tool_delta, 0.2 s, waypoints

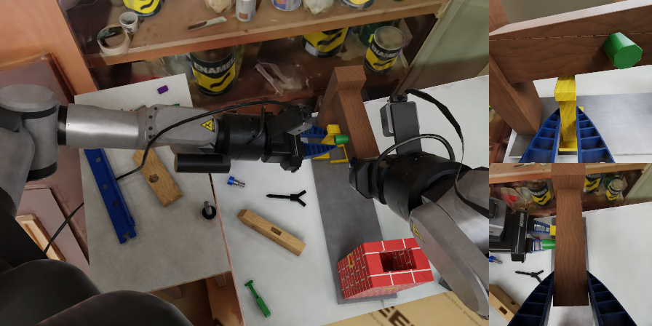R 207 608 270, -7 80 59, 99 1 11, 40. L 168 716 363, 95 31 10, 10 2 -100, 18. Camera 775, 0 91 41, 100 0 0

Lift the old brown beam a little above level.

R500499501500500500460 L500503499500500500482
